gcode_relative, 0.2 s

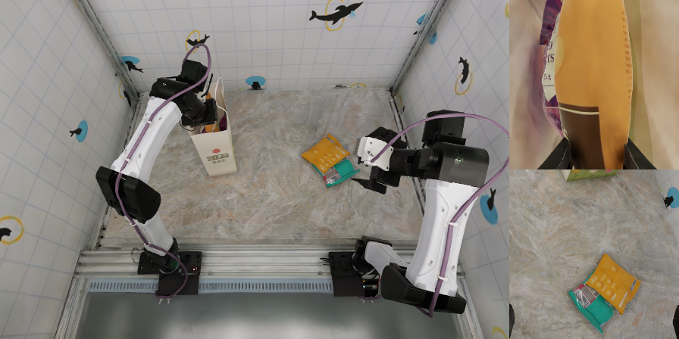R 182 -237 349, 49 53 -69, 87 -26 42, 96. L 386 174 262, 43 -10 -90, 7 -99 14, 27. Camera -174 0 943, 49 3 -87, 1 -100 -3

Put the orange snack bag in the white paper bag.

T1 G91 G1 X0.0 Y0.0 Z0.0 A0.0 B0.0 C0.0 S95.8
T2 G91 G1 X0.1 Y-0.2 Z0.6 A0.0 B0.0 C0.0 S24.5
